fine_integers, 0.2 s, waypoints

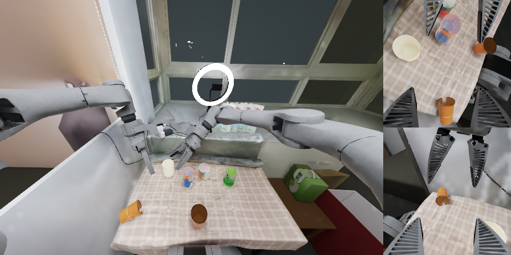R 457 103 216, -40 66 -64, 91 40 -15, 103. L 420 220 222, -21 -26 -94, -83 -46 31, 119. Base. Camera 37 24 668, 86 -2 -50, -1 -100 2
45651,10311,21635,-13259,-18789,-4393,10277,41996,21997,22194,24298,-14029,-739,11877,0,0,0

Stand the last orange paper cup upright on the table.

45668,10306,21626,-13265,-18796,-4387,10452,44273,22768,22752,24761,-14099,-193,11875,0,0,0
